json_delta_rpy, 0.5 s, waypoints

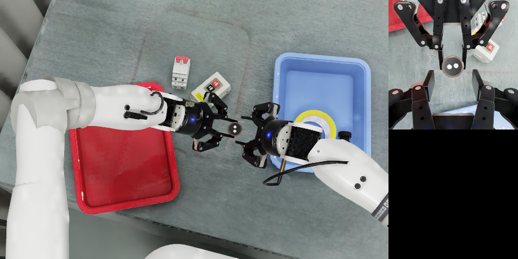R 418 -32 181, 22 54 -81, 97 0 25, 54. L 427 -2 144, 17 -74 -64, 97 0 26, 32. Camera 118 9 1237, 25 6 -97, 24 -97 0

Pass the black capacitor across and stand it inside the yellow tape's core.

{"right": {"position": {"x": 2.5, "y": 12.2, "z": -18.6}, "rotation": {"roll": 0.5, "pitch": 0.1, "yaw": 0.5}}, "left": {"position": {"x": 0.1, "y": 0.1, "z": 0.1}, "grip": 0.00}}
